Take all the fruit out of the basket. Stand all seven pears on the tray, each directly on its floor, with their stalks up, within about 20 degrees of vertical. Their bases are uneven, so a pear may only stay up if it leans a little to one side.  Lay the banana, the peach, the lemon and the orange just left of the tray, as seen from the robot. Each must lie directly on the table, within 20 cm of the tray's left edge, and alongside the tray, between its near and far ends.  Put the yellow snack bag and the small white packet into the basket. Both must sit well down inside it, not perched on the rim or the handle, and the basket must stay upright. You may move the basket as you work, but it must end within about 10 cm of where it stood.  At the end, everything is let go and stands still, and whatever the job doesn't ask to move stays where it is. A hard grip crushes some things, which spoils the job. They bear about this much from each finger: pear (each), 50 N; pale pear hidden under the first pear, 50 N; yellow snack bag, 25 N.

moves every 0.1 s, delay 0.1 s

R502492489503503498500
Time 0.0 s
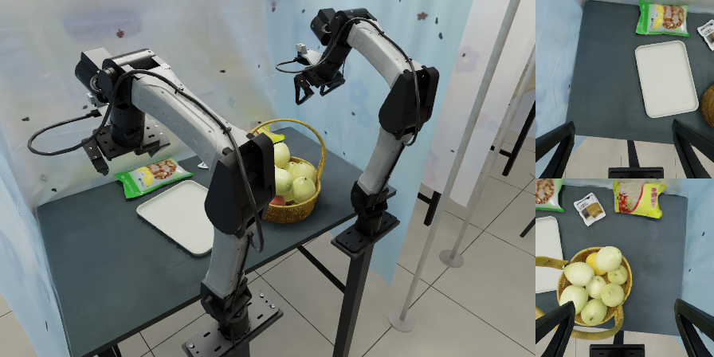C535 R529604494468588534575502566098 L426601405467587537575500566098

R503484477507507496500
R497480461511505497500
R497476449513504499500
R500485446512503500500
R503500451509504499500
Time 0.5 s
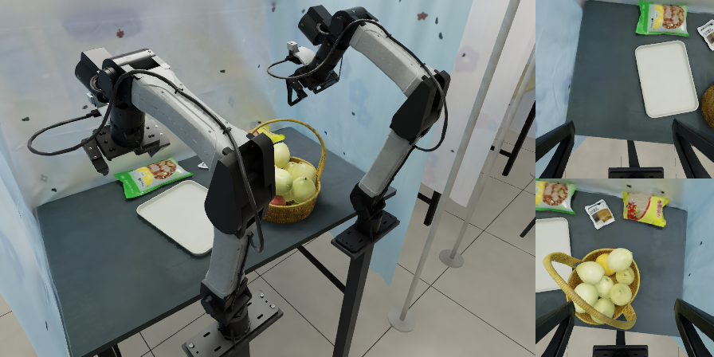C535 R522598481466584542572494570098 L426601405467587537575500566098

R504514458507506497500
R503517464508506497500
R501519468509507500500
R501519471511507503500
R495529475512507506500
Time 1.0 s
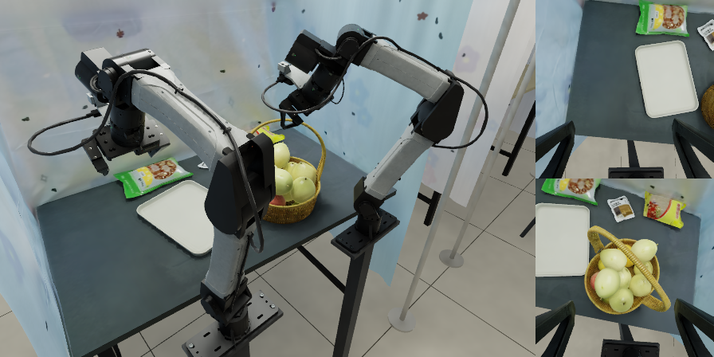C535 R516604459464582545564487575098 L426601405467587537575500566098

R486537477514506509500
R483549489515508508500
R481554499516510508500
R485551507515510507500
R487546509514509506500
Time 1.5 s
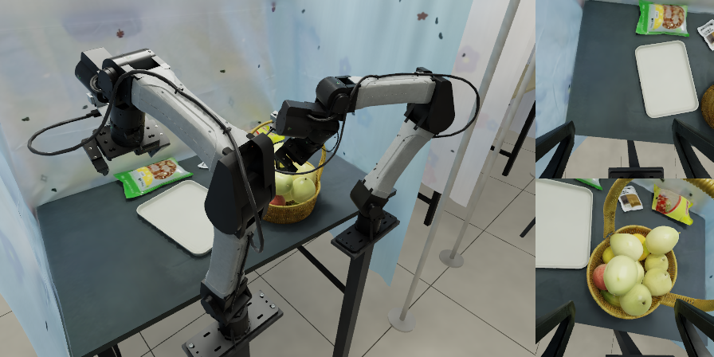C535 R513628449466575557563473573098 L426601405467587537575500566098

R489534508512506506500
R492526508510505505500
R494517507509504505500
R496514507508503503500
R499510506508502502500
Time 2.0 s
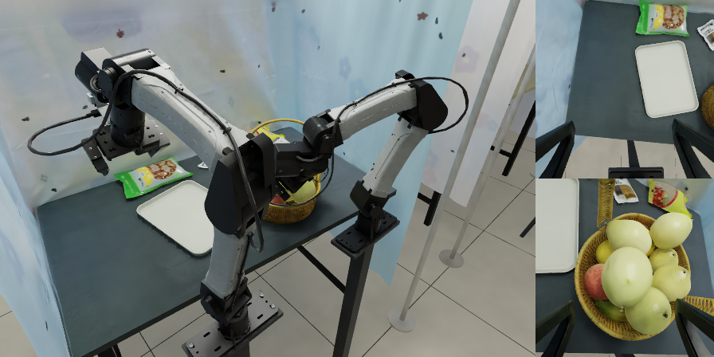C535 R511644450470569565567467566098 L426601405467587537575500566098

R502508506507502500500
R502503506507501500500
R502499506506501500500
R503497506506501500500
R503497506505501500500
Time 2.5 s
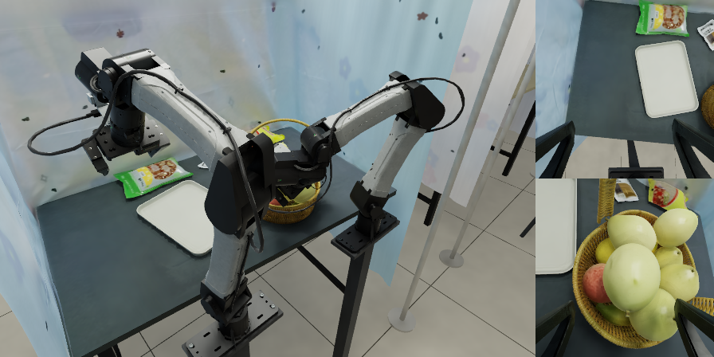C535 R510648451470568567568466565098 L426601405467587537575500566098

R504497506505501500500
R504497505505501499500
R504497505505501499500
R502497503503501500500
R503499502
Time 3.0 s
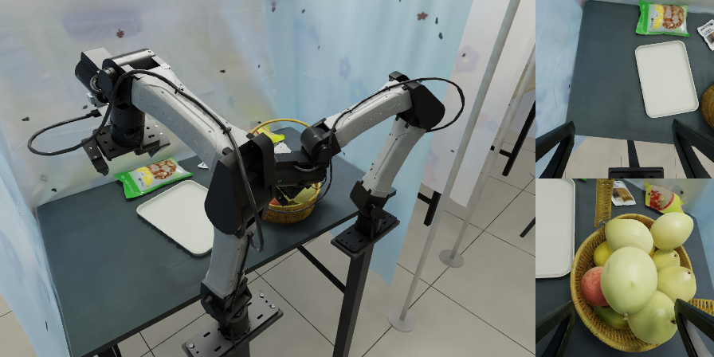C535 R510647452469565569569465563098 L426601405467587537575500566098

R503500501
R503501501
R503501501
R503501500
R503501500
R502501500
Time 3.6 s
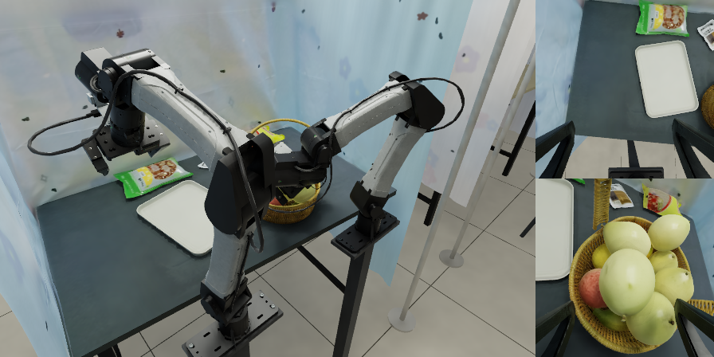C535 R510646452469564570570465563098 L426601405467587537575500566098

hold
hold
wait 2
R494503503500499501500
R488506506500499503500
R484511512500499503500
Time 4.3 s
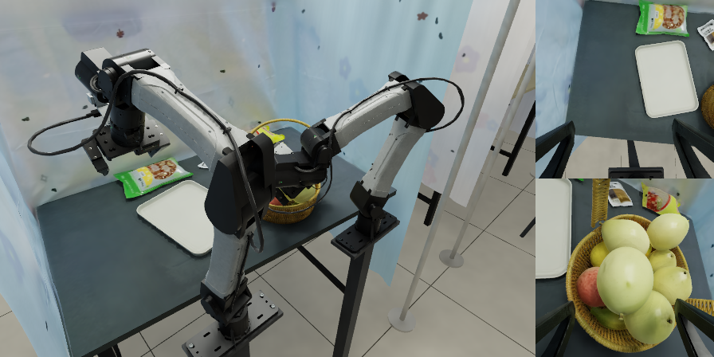C535 R511647452471564571569463563098 L426601405467587537575500566098

R480512517499499505500
R480513519499499505500
R480513518499498504500
R481511514498497504500
R482510512498497504500
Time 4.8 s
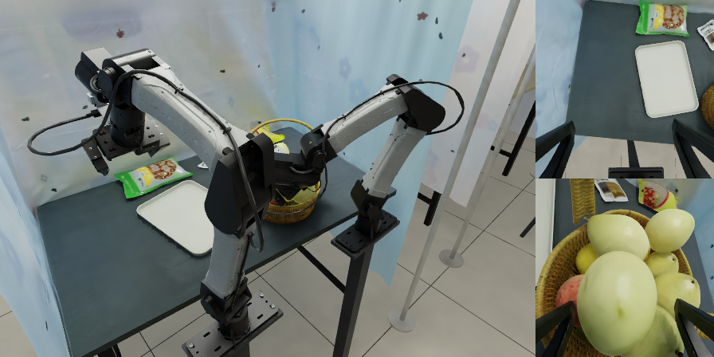C535 R510653460474564573569460560098 L426601405467587537575500566098

R483508509498497505500
R484506507498497505500
R486504505498498504500
R488504505498498504500
R490504503498498503500
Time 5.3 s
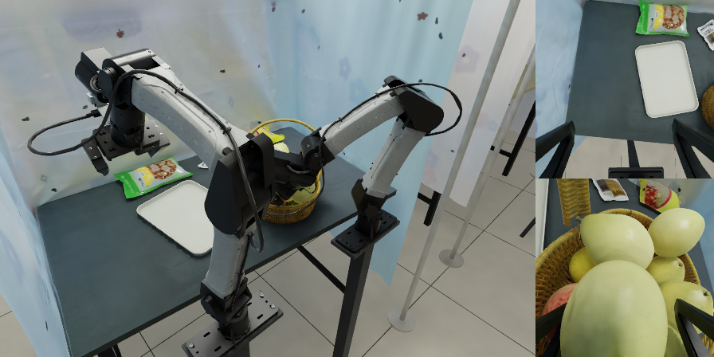C535 R508656464474563573569460560098 L426601405467587537575500566098

R492504502498498502500
R493503500498498502500
R493503500497498502500
R493503500497499502500
R493503500497499502500
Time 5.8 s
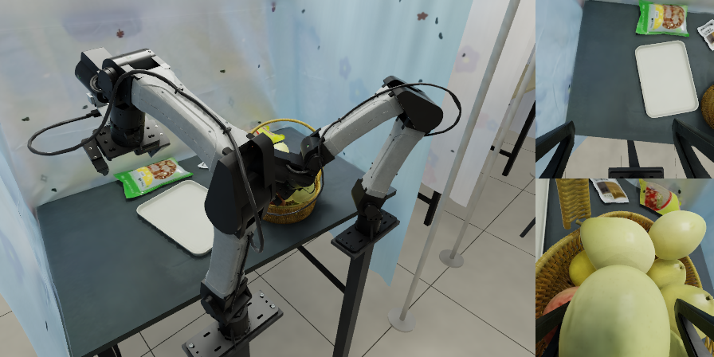C535 R508657465473563573569460560098 L426601405467587537575500566098

R494503499498499502500
R496502499
R498501499
hold
hold
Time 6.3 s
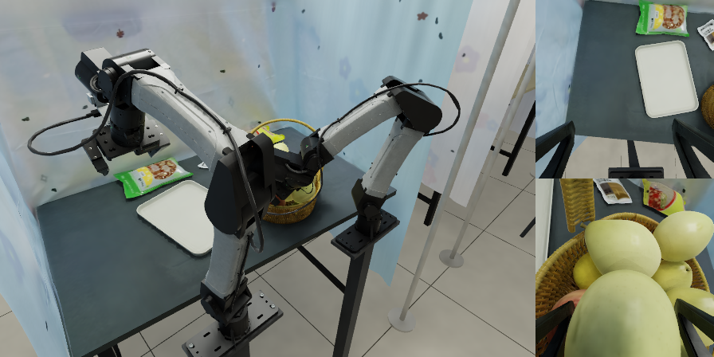C535 R506657465471564572569462561098 L426601405467587537575500566098

R500500500500500500493
R501500500500500500493
R501500500500500500486
R501499501501500500486
R501499501501500500486
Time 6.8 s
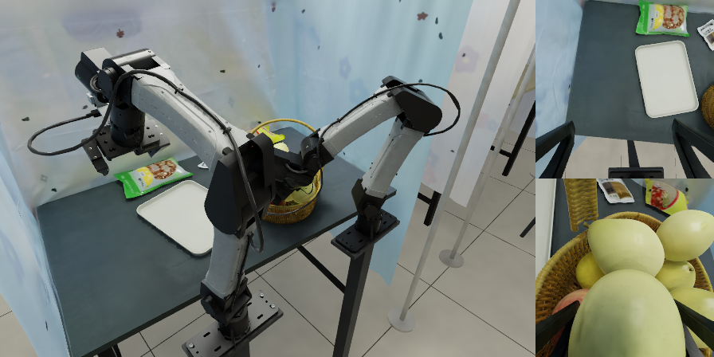C535 R506658464471564571569463562083 L426601405467587537575500566098

R501498501501500500486
R500499500500500500486
R500499500500500500487
R500499500500500500493
R500499500500500500493
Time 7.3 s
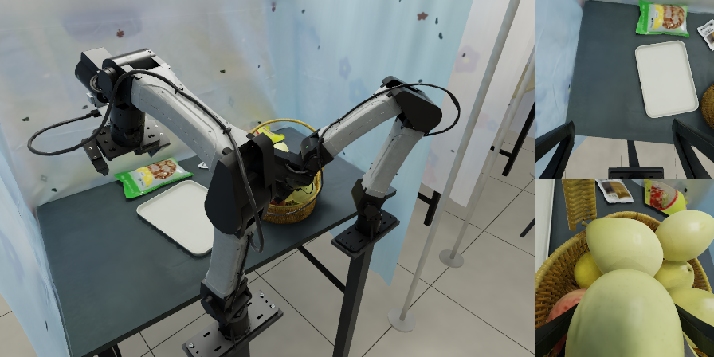C535 R506658465471564571569463562075 L426601405467587537575500566098

R500493502502501501493
R499488504504502502490
R500484504503502502490
R500480504503502502490
R500475504503502502490
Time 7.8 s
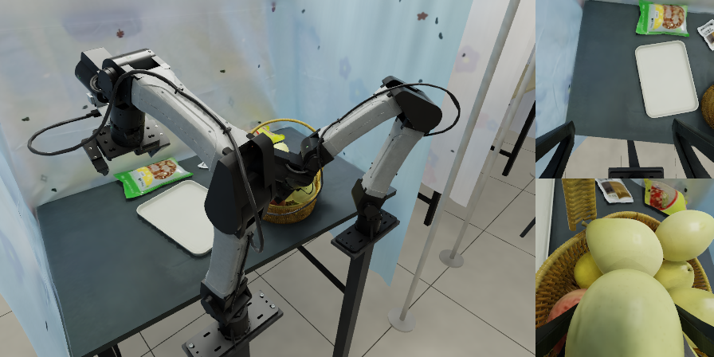C535 R506658465471564571569462562075 L426601405467587537575500566098

R499470504503502502490
R496466503502501504490
R494465501502501505490
R493470502502501506490
R493475502502501506490
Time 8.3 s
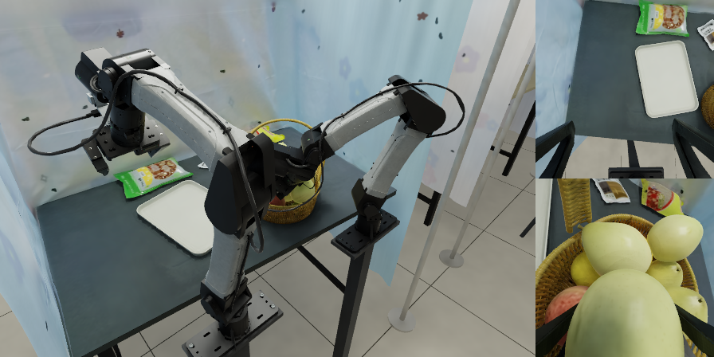C535 R508654465473565571568460562075 L426601405467587537575500566098

R493479502502501506490
R492479502502501506490
R491478502502501507490
R490478502502501508490
R491480502502501507490
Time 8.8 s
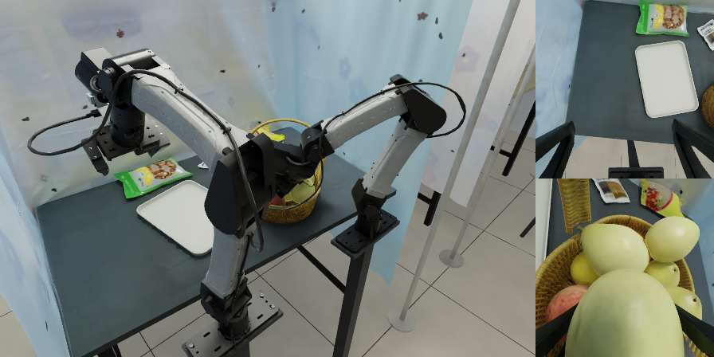C535 R507652464473566571567460562075 L426601405467587537575500566098

R495487502502501505490
R498493503502501502490
R500497502
R500498502
R500498502
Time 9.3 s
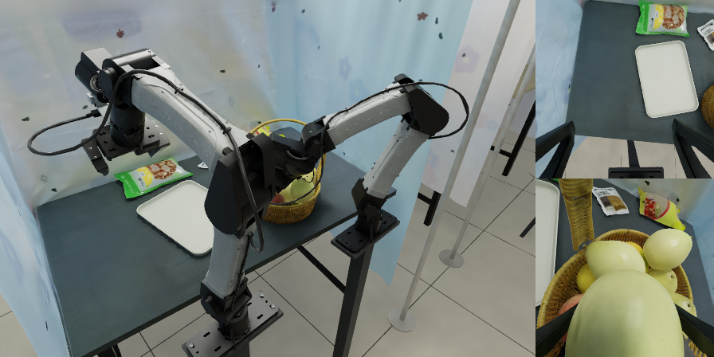C535 R506648465470564571569463562075 L426601405467587537575500566098

hold
hold
hold
R501496497500498497490
R502492494499496494490
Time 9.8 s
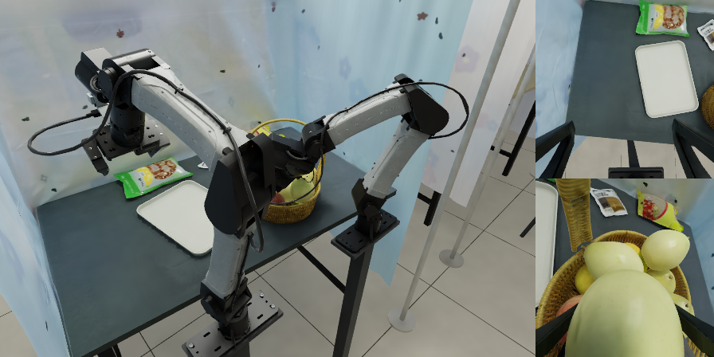C535 R506648465471563572570463561075 L426601405467587537575500566098

R499492487498490489490
R496495482496485484490
R491501477494479478490
R488506475492475474490
R486512474491473470490
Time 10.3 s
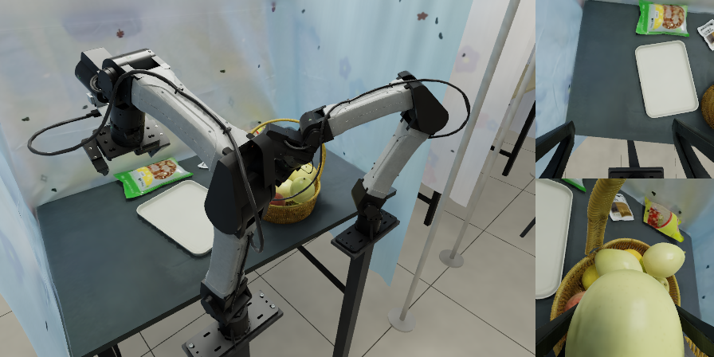C535 R503641462469566568558457569075 L426601405467587537575500566098

R486516473490471468490
R487517474490471468490
R488517475489471468490
R489518476489471468490
R490518477488471468490
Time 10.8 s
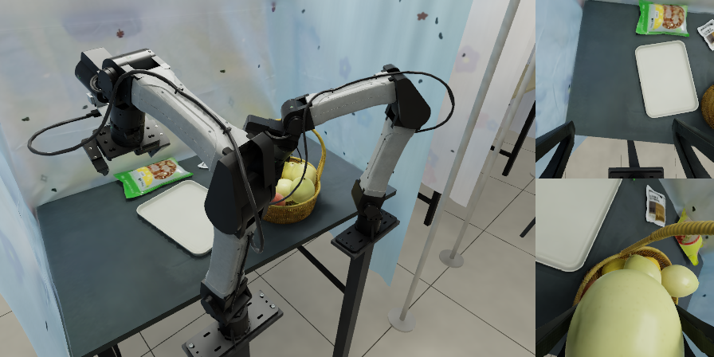C535 R494640455473580554519449584075 L426601405467587537575500566098

R492519479488471468490
R494520481488472467490
R494521482488471467490
R495521483487472467490
R497523484486472467490
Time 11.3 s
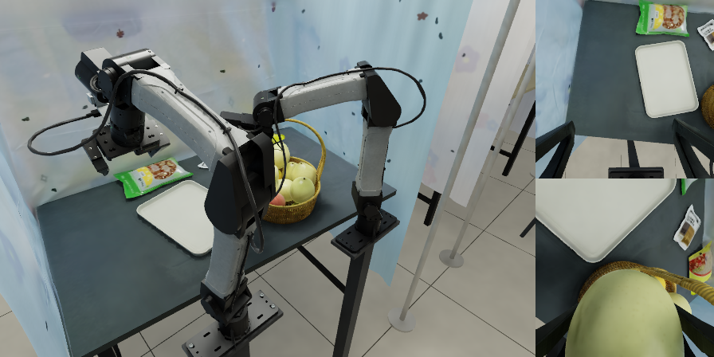C535 R486642451484590541476456587075 L426601405467587537575500566098

R499523485486472467490
R500525486486472466490
R501527487485472466490
R501532489485474467490
R501537491486475468490
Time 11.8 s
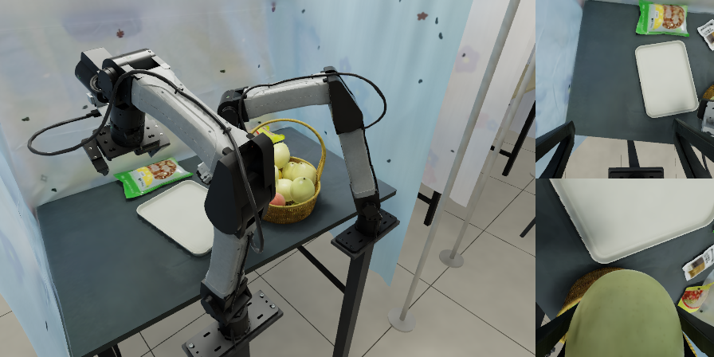C535 R476645450500595532439475575075 L426601405467587537575500566098

R504542494487479470490
R506545496487483472490
R513543497488488476490
R516540498489492479490
R521534495490496482490
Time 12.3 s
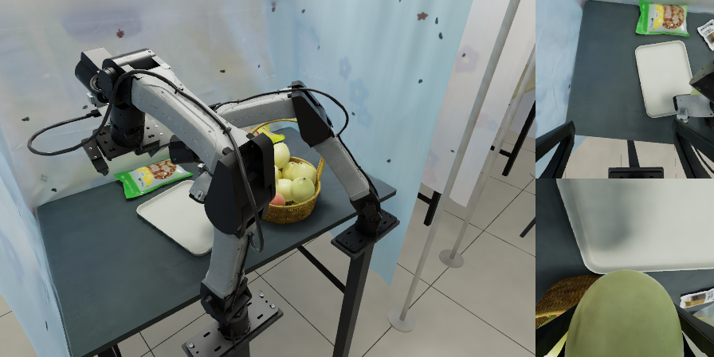C535 R471657453515595529420494560075 L426601405467587537575500566098

R521531492491498484490
R520526489491500487490
R519523489491500488490
R519522489491501488490
R519522489491501488490
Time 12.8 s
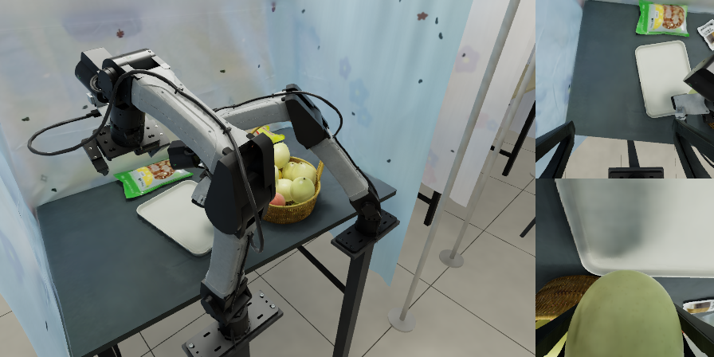C535 R471661454518594529418498557075 L426601405467587537575500566098

R519522489492501488490
R519522489492501488490
R519519489492501489490
R516512491494501491490
R512504494496501495490
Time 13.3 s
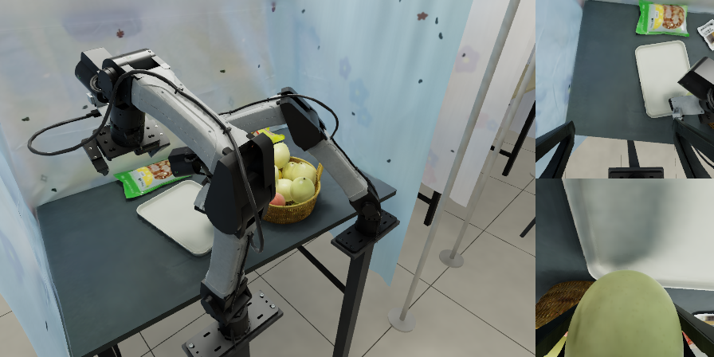C535 R474666452524594524418506557075 L426601405467587537575500566098

R508499497498501497490
R506498499
R504496500
R502497501
R500497501
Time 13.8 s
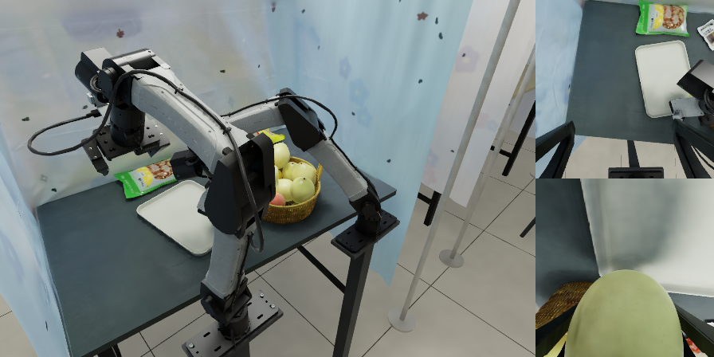C535 R476667451528594521419511558075 L426601405467587537575500566098

R499497500
R499498500
R499498500
R499498500
R499498500
R499498500
R499498500
R499498500
R499498500
R499498500
R499498500
R495506501
R492514502501500503490
R493521502
R494528502501500501490
R494527502
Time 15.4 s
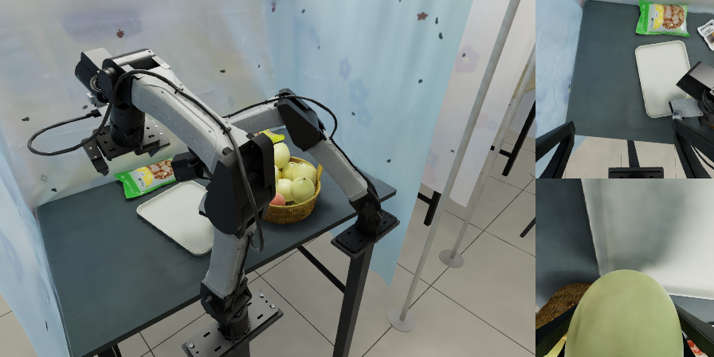C535 R477669451529593521419512558075 L426601405467587537575500566098

R492526502
R495526502
R496525502501500500490
R495521502
R494518502
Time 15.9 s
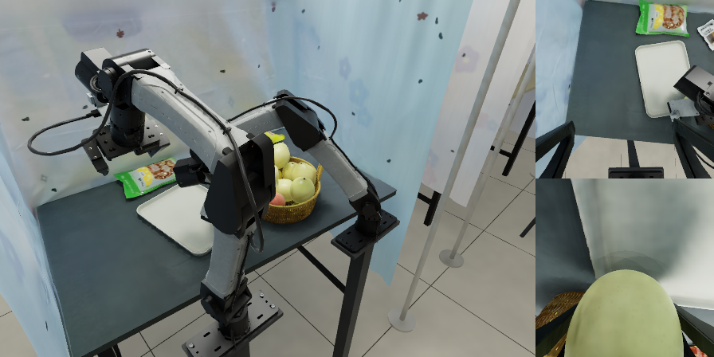C535 R477672451529593521419512558075 L426601405467587537575500566098

R494517502
R495517502
R495517502
R495517502
R496515502
R497508502
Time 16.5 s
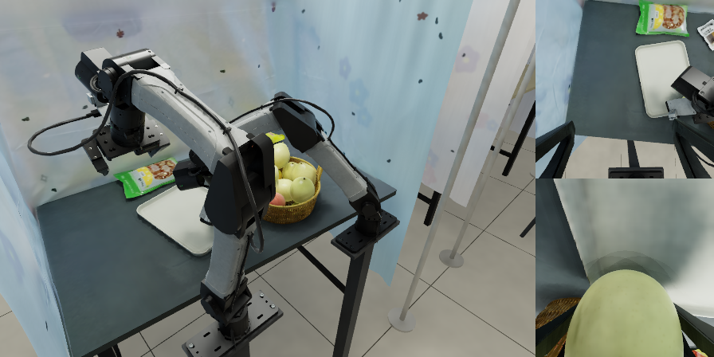C535 R476675451529593521419512558075 L426601405467587537575500566098

R498503502
R498499502501500500523
R498495501501500500523
R498495501500500500516
R498496500
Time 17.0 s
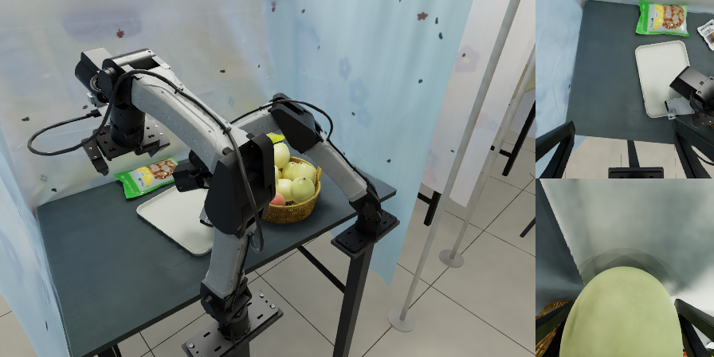C535 R476676451529593522419512558097 L426601405467587537575500566098

R498496500
R498496500
R498495500
R498496500
R499496500
R502498500
R503499500
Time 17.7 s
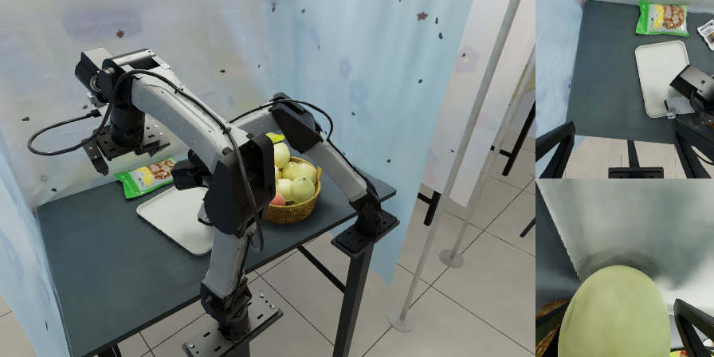C535 R475675451527594522419510558097 L426601405467587537575500566098

R503500499
R502500499
hold
hold
hold
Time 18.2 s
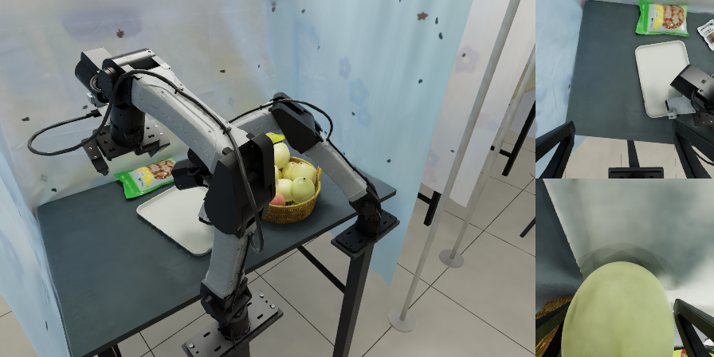C535 R476675451529593522419511558097 L426601405467587537575500566098

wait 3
R501494499 L500500500500500500494
R503487498500500498500 L500500500500500500494
R502481498
R500477497
R501476496
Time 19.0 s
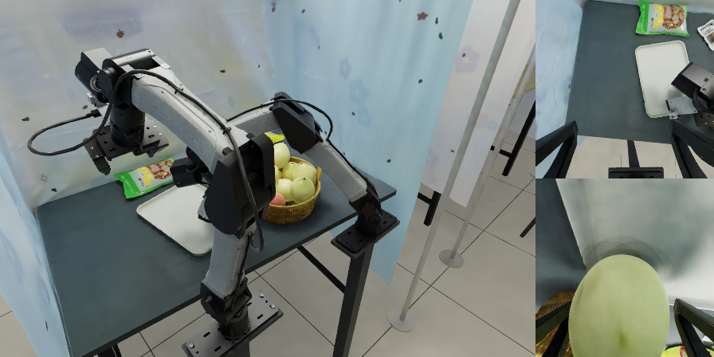C535 R475671451529593522419512558097 L426601405467587537575500566093

R501475495
R500471497500502501500
R498468498500504505500
R499456503500509512500
R500441508501514519500
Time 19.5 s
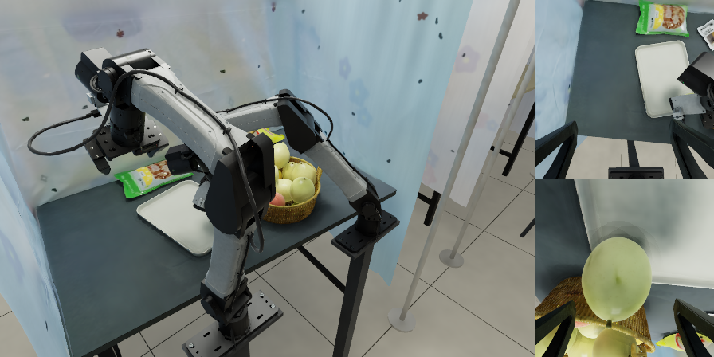C535 R473663452528593522420510559097 L426601405467587537575500566093

R501425515501519526500
R502413521502522531500
R505414523501524532500
R509422522501525531500
R514432520500526529500
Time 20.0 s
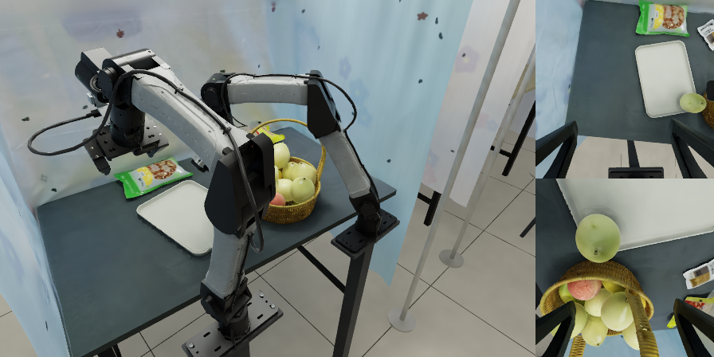C535 R474639460506598520437489577097 L426601405467587537575500566093

R517436519499527528500
R523440517498528528500
R528444516498529527500
R534450513497529526500
R538456511496530525500
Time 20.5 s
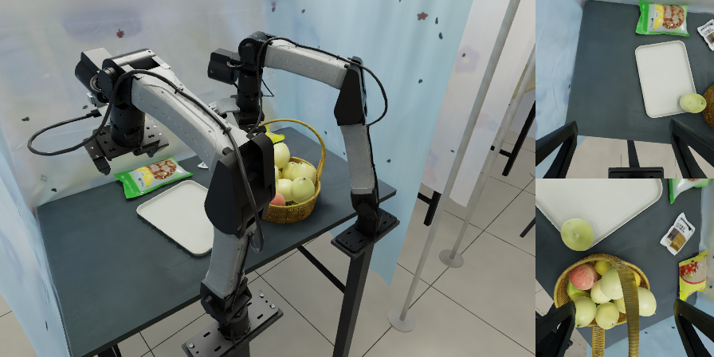C535 R484618469485597521473476593097 L426601405467587537575500566093

R540463509496530524500
R541466509496530524500
R541469507496530524500 L510505507499496499500
R541471507496530524500 L519509514499493498500
R539474506497530523500 L536516526499493497500
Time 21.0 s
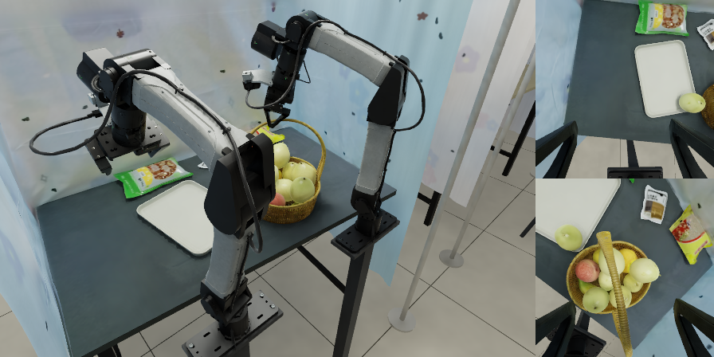C535 R504606474474594524516479597097 L428603406468587537575500566093

R538476506498530523500 L544516530500492498500
R537479506499530522500 L550515532502492499500
R537481506499531522500 L549515532504491499500
R535482506500531522500 L548517532504490499500
R534483506501531522500 L548518533505490499500
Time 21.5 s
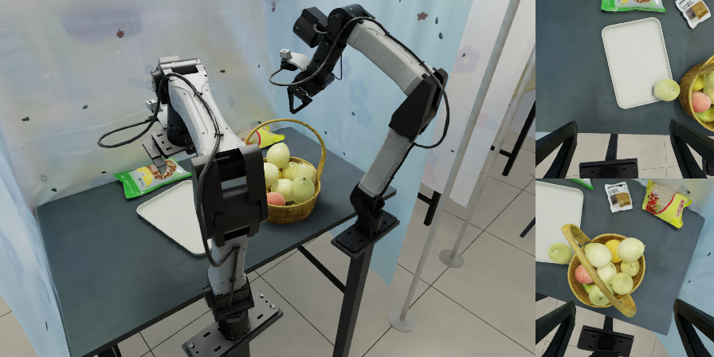C535 R523600477468589533557491581097 L451613421476591533578498562093

R531485506502530521500 L549520533505489499500
R530485507503530521500 L549524534505489499500
R527486508504530520500 L550527534504490499500
R526487510505530519500 L551527534505490500500
R524487511506530519500 L552526533506490500500
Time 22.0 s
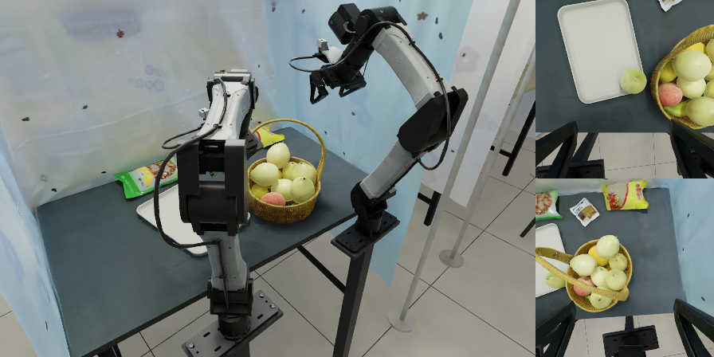C535 R540597479470585544587505549097 L477623433480592534579495561093

R524487513507531518500 L553527532506490500500
R524486515508531518500 L553528530507491500500
R523485517509532517500 L553529529507491501500
R523485518510532516500 L553529527508492501500
R523484519511532516500 L552529526507493501500
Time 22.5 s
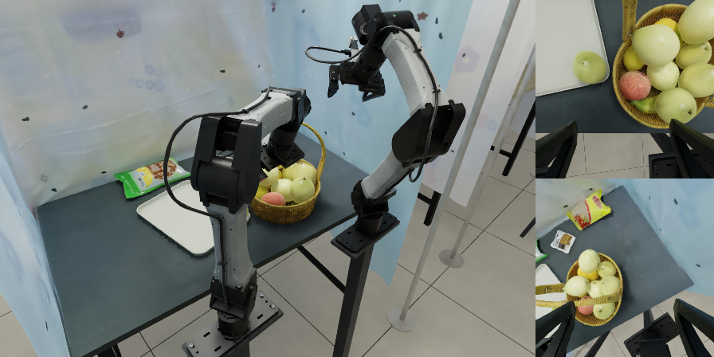C535 R553597480480583552598519507097 L503636443481592535578493562093

R526484520512533515500 L545522525508494501500
R527483521513534514500 L539515525508495501500
R526483521513531512500 L530508523509495501500
R525483521513529510500 L524505521508496502500
R523483520513525508500 L517503517507496502500
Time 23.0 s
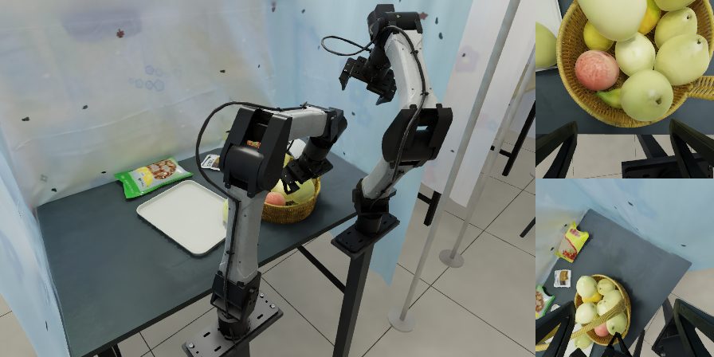C535 R564597483492582556589532466097 L521648449480591537577491563093

R519483520513521506500 L513502515506497502500
R516483519514516503500 L509500513505497502500
R514482519514513502500 L507499511504497503500
R511482518514509500500 L504497509504498503500
R508482517514506499500 L501497507504498503500
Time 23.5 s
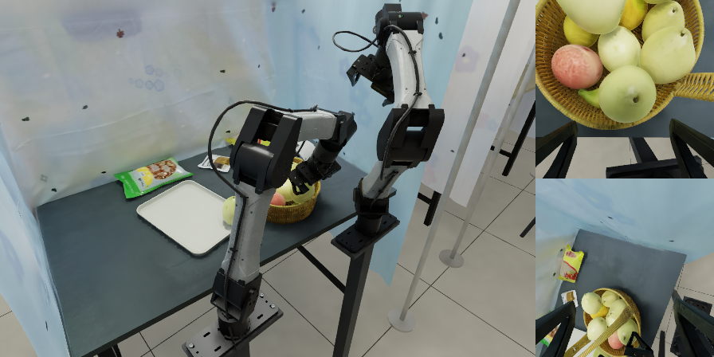C535 R569597484499582557577538448097 L527651452480590539577489563093

R505482517514503498500 L498496505503498503500
R505482516514502498500 L498496505503498503500
R505482516514502498500 L498496505503498503500
R504482516514502498500 L498496505503498503500
R504484516512502498500 L498497504502498503500
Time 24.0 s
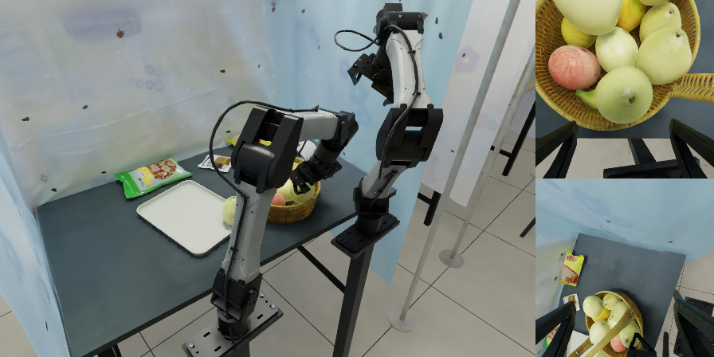C535 R570596485500581559575539446097 L527651453480589541576488564093

R503487514510501498500 L498499502
R501490511508500499500
R500493508506500499500 L498500499
R500495505504499500500
R500496502
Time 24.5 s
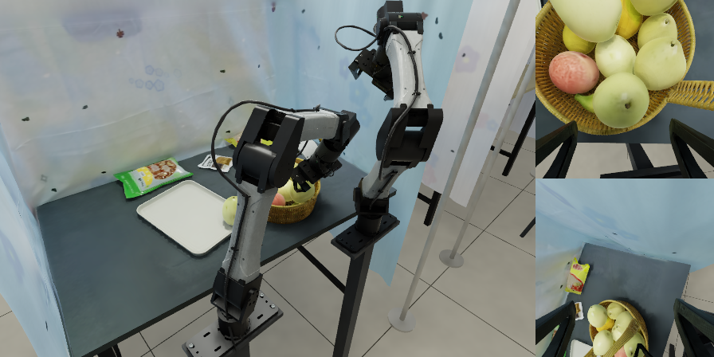C535 R571594488503576564575541448097 L527650455478588543575488565093

R499498500 L500501498
L500501498
L500501498
L499501498
L499501498
hold
L499506504501501500500
L500511510502502500500
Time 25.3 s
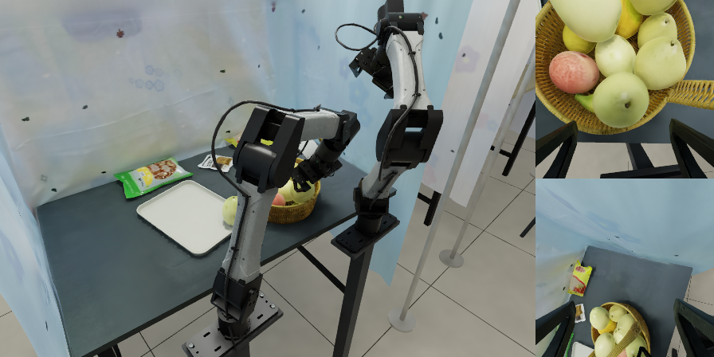C535 R571593489503575566574543449097 L527650455477588542576488564093

L496522514502503500500
L493532516
L490535515500502501500
L490531516
L493524514501501500500
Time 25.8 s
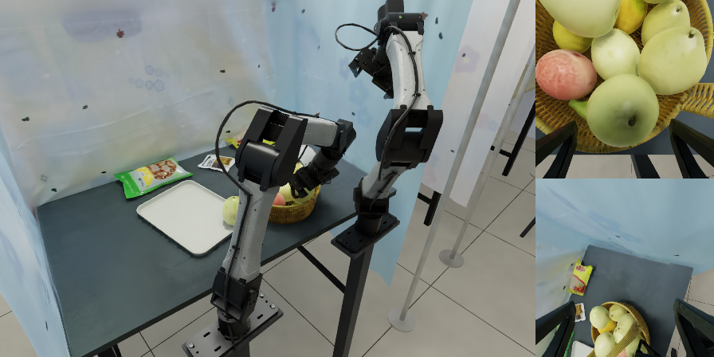C535 R571593489502575566575543449097 L525658457476588542577491564093

L494519511
L495516509
L494515507500501500500
L495512505
L496509504
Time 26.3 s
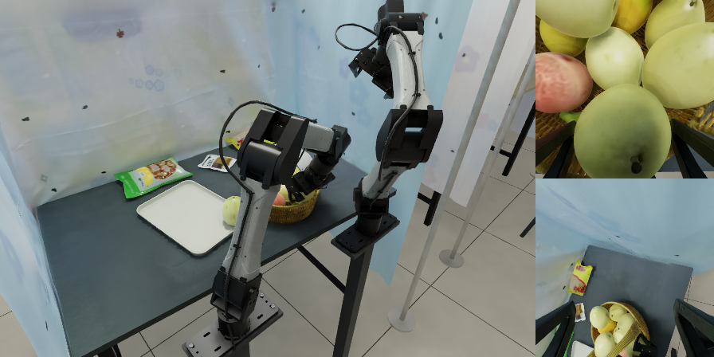C535 R571593489502575566575543449097 L524663459476588542576491564093

L497507503
L497506503
L497506503
L497506503
L497505502
L499504501
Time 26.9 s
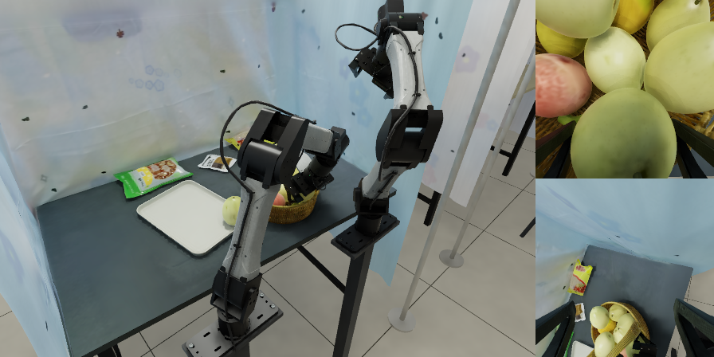C535 R571593489502575566575543449097 L523664460475587542577491564093

L500502501
hold
hold
L501501499
L501501498
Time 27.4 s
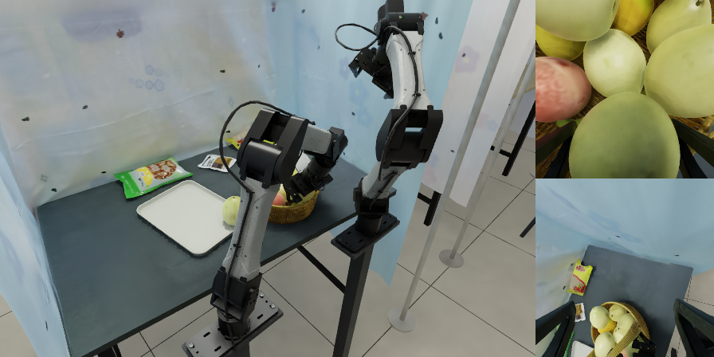C535 R571593489502575566575542449097 L523665461476587542577491563093

L501501498
L501501498
L501501498
L501501499
L501501499
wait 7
L500500499500500500493
L499499500500500500493
L498493502502500501486
L496487504504499502486
L496483504504499502486
L495479504504499502487
